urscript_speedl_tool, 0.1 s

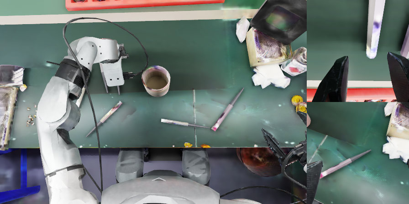R 267 510 10, -33 59 74, 91 0 41, 82. L -143 659 226, -7 96 29, -99 -4 -12, 36. Camera 701, -4 99 11, 100 4 0

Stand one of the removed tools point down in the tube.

speedl(in_tool([0.000, 0.000, 0.000, 0.00, 0.00, 0.00]), a=5) # right
rq_move(0) # right
speedl(in_tool([0.012, 0.007, 0.062, -0.06, 0.00, -0.01]), a=5) # left
rq_move(142) # left
